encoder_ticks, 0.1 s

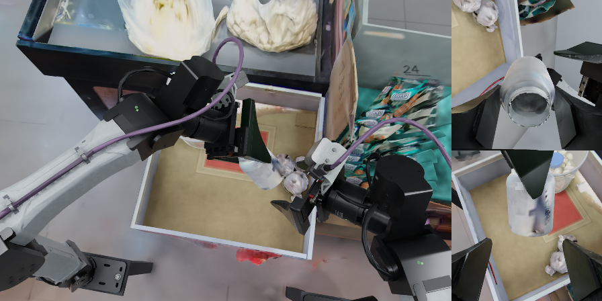R joints 21 57 55 -30 -41 -18, 228 -113 255, 37 83 -41, 90 -43 -7, 87. L joints -38 97 90 -39 31 -50, 270 -41 254, 14 -78 -61, -9 -63 77, 62. Camera 74 -20 857, 31 5 -95, 17 -99 0
2284,2699,2671,1703,1587,1839,87,1618,3154,3073,1604,2406,1484,62

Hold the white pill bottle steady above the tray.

2298,2709,2665,1728,1603,1849,87,1618,3154,3073,1604,2406,1484,21
